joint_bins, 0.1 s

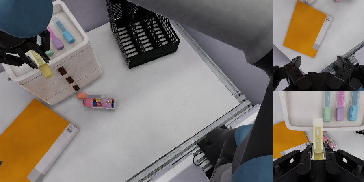R joints -153 -71 73 -92 -90 22, 502 97 331, 1 0 -100, 8 -100 0, 23. L joints -203 -116 115 -88 -90 17, 330 307 324, -2 1 -100, -65 -76 0, 85. Camera 152 7 744, 30 -20 -93, -53 -85 1

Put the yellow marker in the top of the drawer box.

127 137 119 129 128 127 0 128 128 128 128 128 128 255
